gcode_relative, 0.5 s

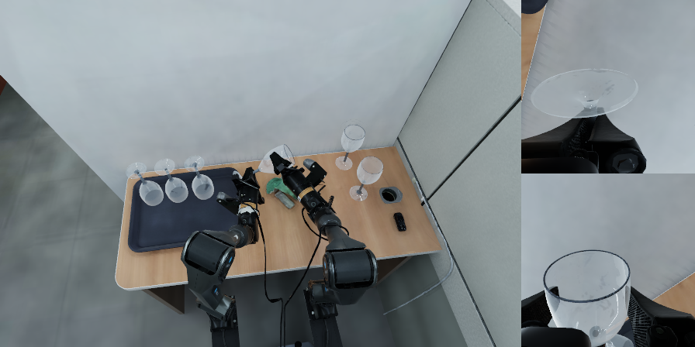R 381 -74 242, 92 39 -5, 15 -46 -88, 74. L 385 26 186, 99 -13 -5, 11 48 87, 7. Camera -173 26 1047, 54 -4 -84, -11 -99 -3

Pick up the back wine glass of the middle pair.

T1 G91 G1 X-31.0 Y-15.9 Z3.0 A0.2 B-0.3 C0.1 S99.1
T2 G91 G1 X0.0 Y0.0 Z-0.2 A0.0 B0.0 C0.0 S0.0
